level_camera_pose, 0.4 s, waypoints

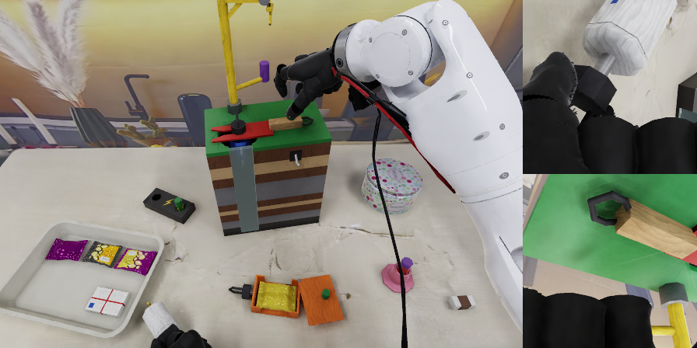R 48 345 506, -42 91 -6, 15 1 -99, 55, tips -47 -111 209, -30 -171 210, -30 -119 117, -5 -123 123, 0 -119 94. L -169 612 163, -32 87 38, 67 -8 74, 23, tips -1 122 219, 1 150 206, -11 112 130, -3 124 111, 16 121 105. Camera 673, -3 72 69, 100 4 0
R512586376458591494515501401055t500500500i500500500m500500500r500500500l500500500 L458653291468587538567492574023t500500500i500500500m500500500r500500500l500500500

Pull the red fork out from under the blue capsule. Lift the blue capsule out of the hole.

R512587376458590494515500401058 L455661285463581545574496567000t499500500i500501500
